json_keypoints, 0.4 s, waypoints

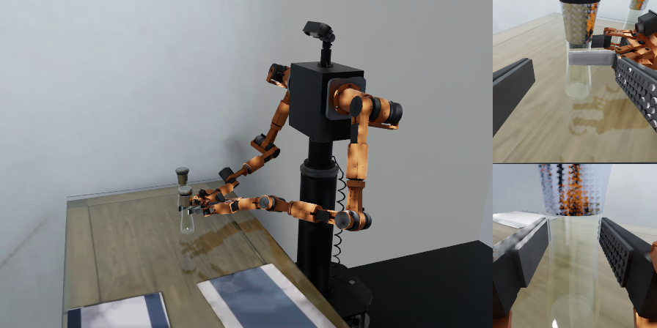R 573 -79 105, 84 55 -1, 55 -84 0, 43. L 520 8 142, 50 -79 -34, -85 -53 -1, 71. Camera 940 1680 956, -32 -88 -34, -94 34 0
{"right": {"points": [472.9, -144.2, 106.0, 555.9, -52.0, 105.0, 590.7, -105.1, 104.9]}, "left": {"points": [459.7, 103.2, 182.8, 482.0, -16.0, 141.1, 558.5, 32.3, 142.2]}}

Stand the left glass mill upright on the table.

{"right": {"points": [473.7, -144.2, 104.3, 548.8, -39.8, 103.3, 599.4, -117.2, 103.2]}, "left": {"points": [460.1, 105.2, 180.8, 481.8, -14.5, 139.3, 559.6, 34.8, 139.9]}}
